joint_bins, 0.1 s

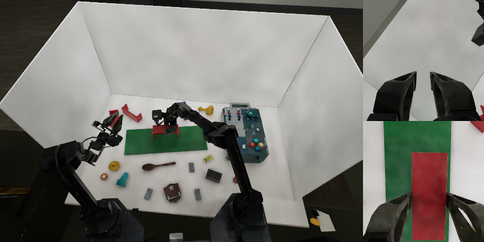R joints 28 43 -20 20 56 -72, 460 41 88, 3 36 -93, 100 1 3, 56. L joints 16 12 54 45 -87 39, 414 249 297, 84 -50 22, -11 -55 -82, 20. Camera -167 -8 1059, 57 -4 -82, -6 -100 1

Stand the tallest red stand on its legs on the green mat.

128 129 128 128 127 127 57 128 128 128 128 128 128 78
